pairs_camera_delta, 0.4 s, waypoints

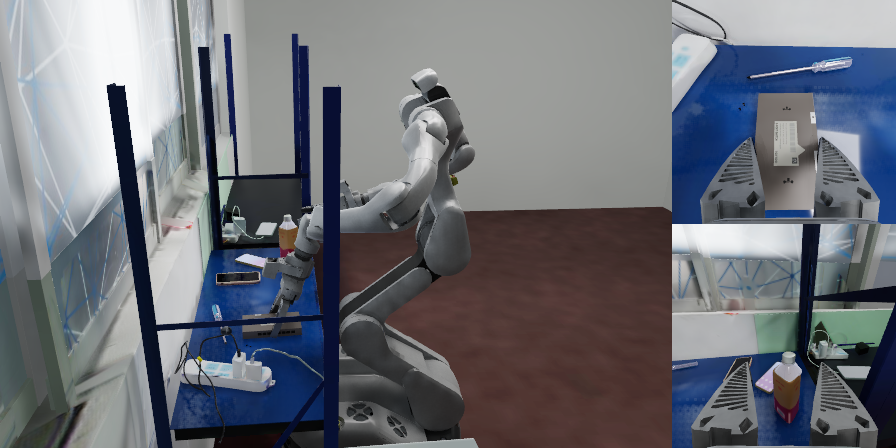R -131 -32 2272, -96 24 12, 4 -33 94, 119. L -193 308 1821, -38 89 27, -14 -34 93, 114. Base. Camera 931, 0 -94 -34

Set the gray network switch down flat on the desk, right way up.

R: position x=+0 y=+1 z=+1 rotation rx=+0.1 ry=+0.1 rz=-0.2 grip=+1 | L: position x=-4 y=-3 z=-4 rotation rx=-0.4 ry=-0.1 rz=+0.0 grip=-34 | base forward=+0 left=+0 turn_left=+0.0
